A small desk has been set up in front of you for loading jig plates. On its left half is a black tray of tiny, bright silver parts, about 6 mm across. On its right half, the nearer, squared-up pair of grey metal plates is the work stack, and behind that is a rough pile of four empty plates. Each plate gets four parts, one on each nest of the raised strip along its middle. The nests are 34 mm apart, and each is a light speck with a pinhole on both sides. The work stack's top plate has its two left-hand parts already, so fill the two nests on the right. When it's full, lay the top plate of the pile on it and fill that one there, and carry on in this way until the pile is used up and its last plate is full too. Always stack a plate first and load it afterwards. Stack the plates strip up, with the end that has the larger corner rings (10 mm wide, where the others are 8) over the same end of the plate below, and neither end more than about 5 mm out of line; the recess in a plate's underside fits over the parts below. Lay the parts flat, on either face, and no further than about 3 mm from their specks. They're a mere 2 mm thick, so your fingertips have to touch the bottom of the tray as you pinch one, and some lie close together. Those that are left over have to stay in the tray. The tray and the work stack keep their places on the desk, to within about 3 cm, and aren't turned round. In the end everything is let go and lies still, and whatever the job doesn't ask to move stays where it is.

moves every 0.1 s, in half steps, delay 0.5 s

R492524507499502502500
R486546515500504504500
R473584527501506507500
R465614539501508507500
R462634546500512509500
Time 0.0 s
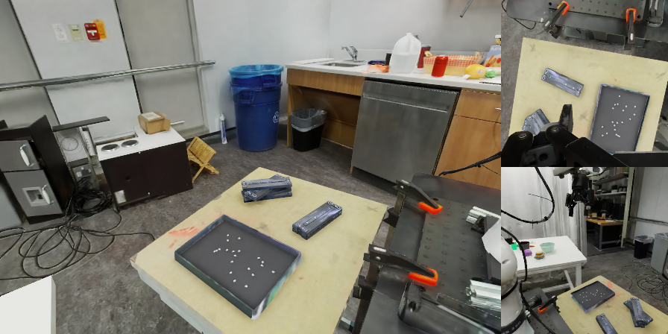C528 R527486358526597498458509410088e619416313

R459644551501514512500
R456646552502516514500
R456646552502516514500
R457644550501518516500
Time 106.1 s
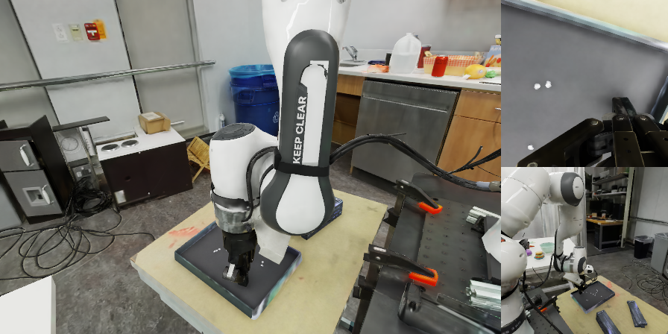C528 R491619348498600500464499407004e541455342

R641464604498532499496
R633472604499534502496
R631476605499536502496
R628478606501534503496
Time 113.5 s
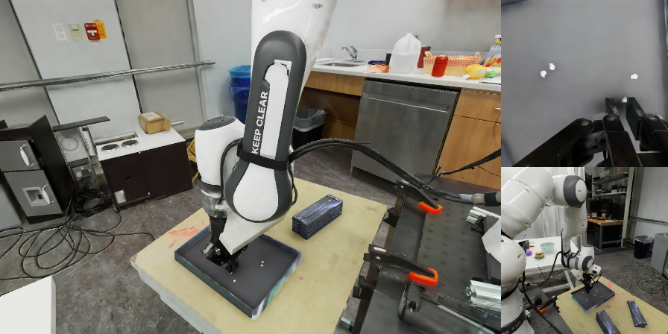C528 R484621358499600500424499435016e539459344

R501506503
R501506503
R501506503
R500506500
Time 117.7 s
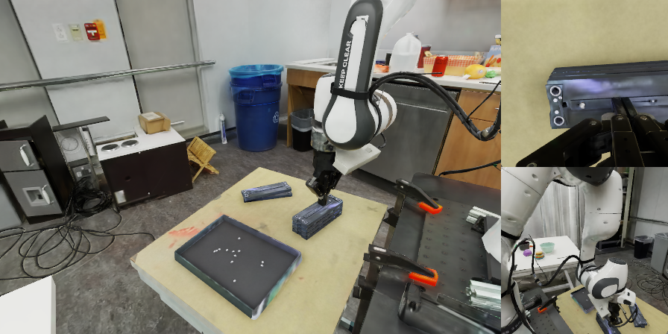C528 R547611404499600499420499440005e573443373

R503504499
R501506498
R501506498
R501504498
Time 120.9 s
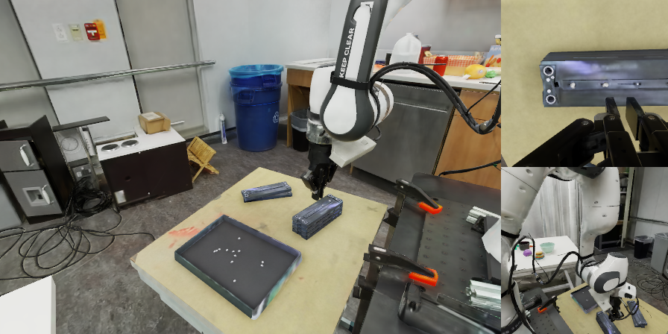C528 R541604403498600500422499437016e573439369

R362520413500556496500
R363536416500556496500
R370562420498552495500
R375582424498548495500
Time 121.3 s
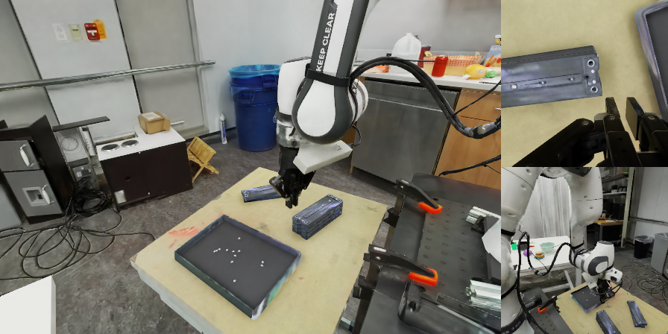C528 R520600388498600500415498448016e565437357

R405598444498540495500
R431604463500536496500
R462596481500526496500
R479582494500520496500
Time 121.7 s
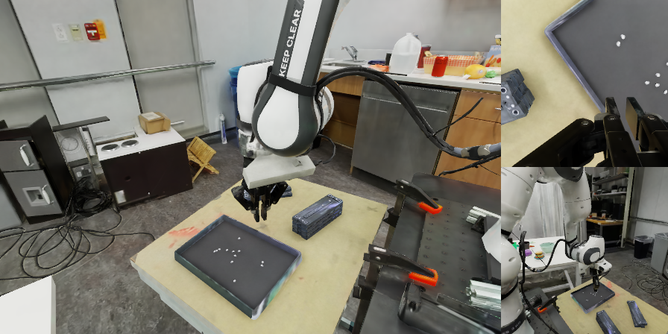C528 R499600374497600500405497470015e555440347

R485562499501514498500
R487546498502512501500
R487530494502510501500
R490520493502510501500
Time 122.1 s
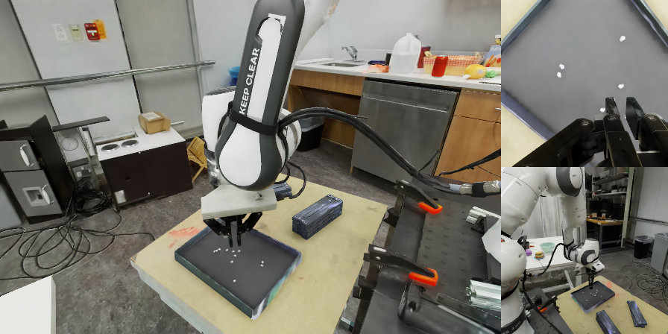C528 R486611365498600500401498485016e544450342

R491514491502510501500
R491510491502510501500
R494510490502510501500
R494510490502508501500
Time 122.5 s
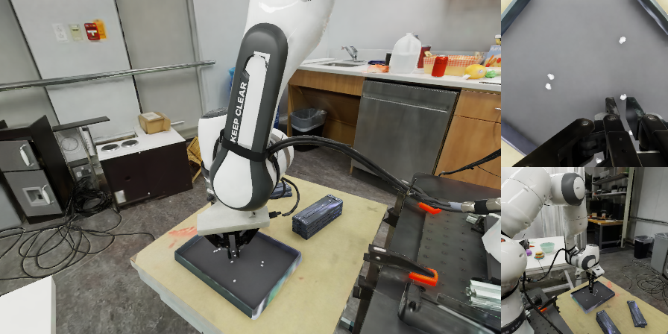C528 R485619366500600499401500488016e540458343

R496510491502506501500
R496510494
R498508499
R499506502
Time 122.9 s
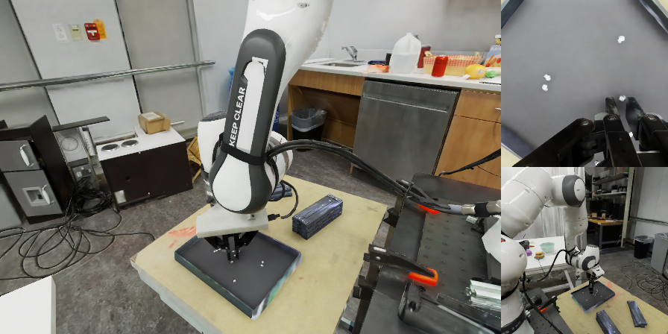C528 R484620366500600500401500489016e539459343

R500506504
R501504503
R499504502
R500506500
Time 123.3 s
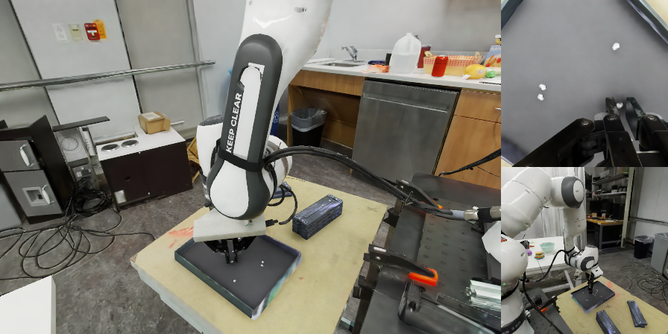C528 R483622364500600500400500492016e538460341

R500504500
hold
hold
hold
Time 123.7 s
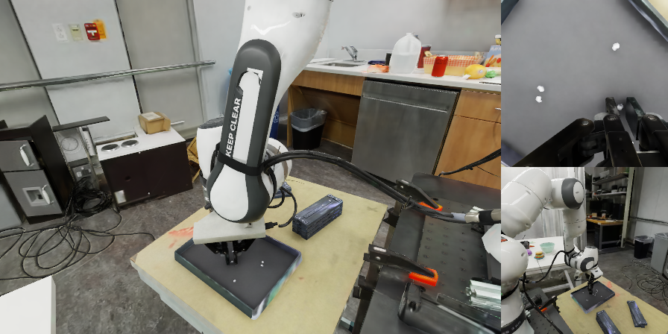C528 R483623364500600501400500493015e537461341

R500502500498500499484
R500502500498500499484
R500502500498500499487
R500502500498500499495
R500502500498500499495
R500502500498500499495
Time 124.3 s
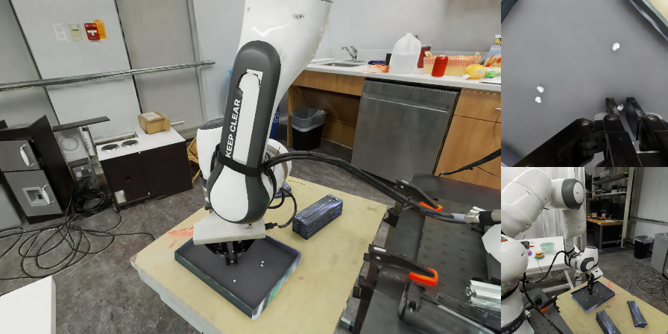C528 R483623364500600501400500493014e537461341

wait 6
R503472499
R502444501
R530408515498494499495
R561376530498488499495
R608374552497476496495
R648384567497468496495
R673408575497456496495
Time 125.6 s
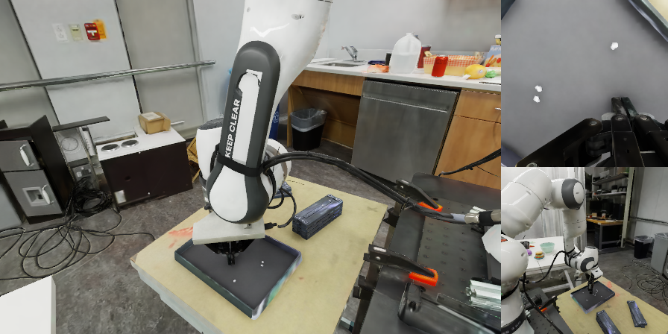C528 R483623365499600501400499493005e538461341

R684430574497448496495
R680448569498442499495
R673458566499438502495
R663466563499440502495
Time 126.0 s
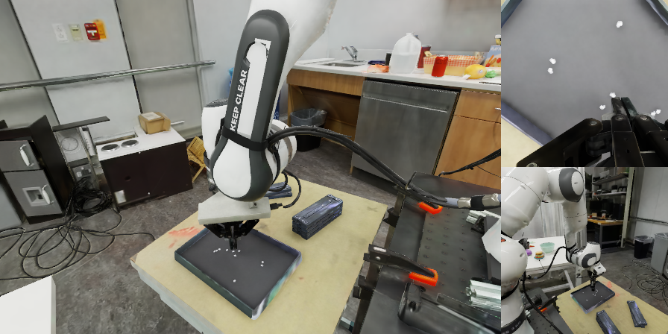C528 R487613370498600501401498489005e543453343

R658470561499444502495
R633480551499452502495
R610488539501458503495
R572500518501468503495
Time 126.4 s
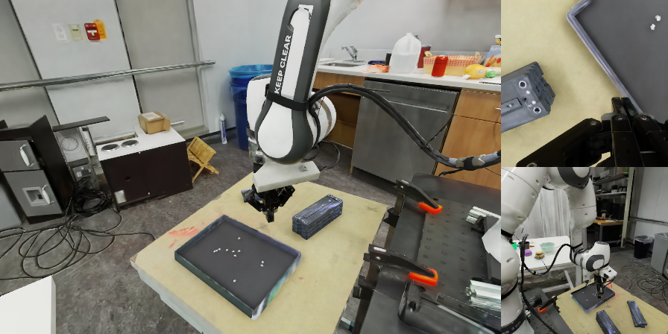C528 R511607385500600500405500468005e555443354

R544508502501476503495
R520514492501482503495
R510518489501486503495
R507512490501490503495
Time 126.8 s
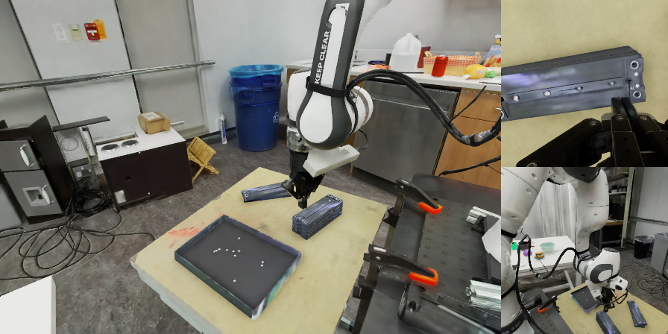C528 R533607397501600499415500447005e565441364

R505504494501490503495
R504498497501490503495
R501494498501492503495
R501492498501492503495
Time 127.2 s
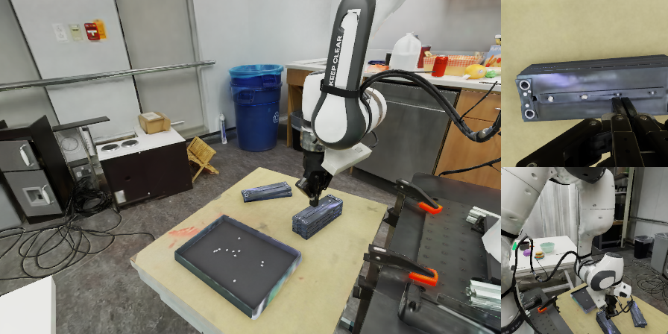C528 R540609399501600499420500440005e568442368

R501492498501492503495
R504494497501494503495
R504496497
R504498496
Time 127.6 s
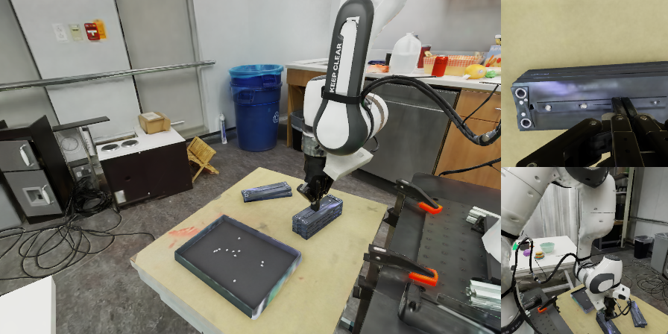C528 R540611399500600499420500440005e567444370

R504500493
R504502493
R503504495
R503504495
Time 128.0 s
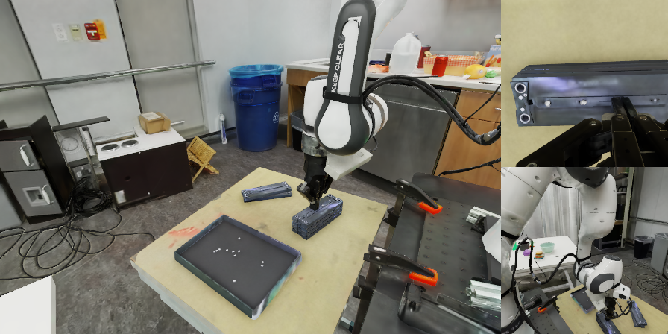C528 R540611399499600500422499438005e568444370

R503504495
R502502496
R502502496
hold
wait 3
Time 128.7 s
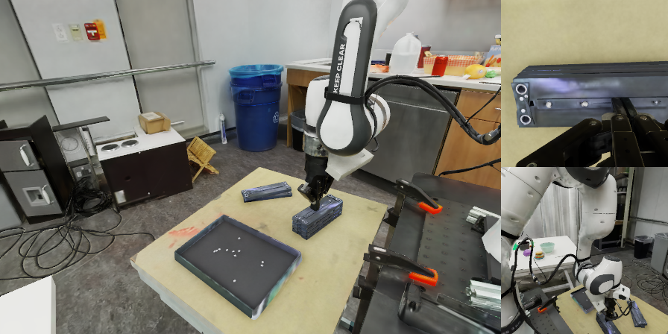C528 R541611399499600500422499437005e568444370

hold
hold
R500498500500500500514
R500498500500500500511
R500498500500500500510
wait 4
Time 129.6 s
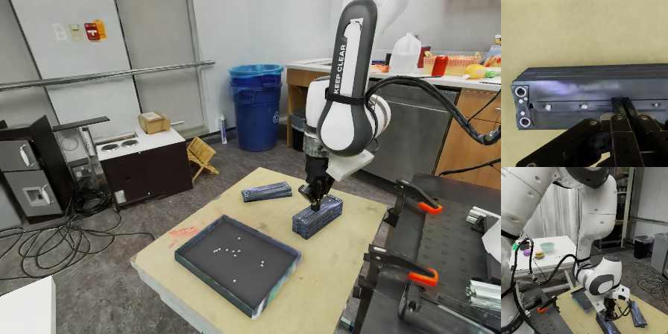C528 R541611398499600500422499437010e568444370

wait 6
R500470500
R498444499
R468430471
R438424440499498497500
R408438407
R389456387498500495500
R379476375498500495500
